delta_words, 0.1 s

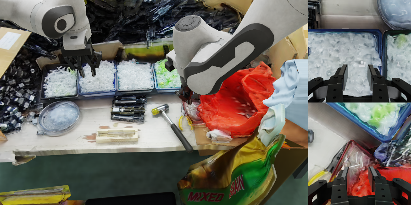R 127 662 652, 14 98 14, 80 -20 57, 30. L -261 621 753, 0 100 -1, -100 0 -9, 30. Camera 727, -1 72 69, 100 2 0

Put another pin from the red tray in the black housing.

R left 1 down 2 away 2 cw 4 tipleft 1 open 1 L right 0 tipaway 0
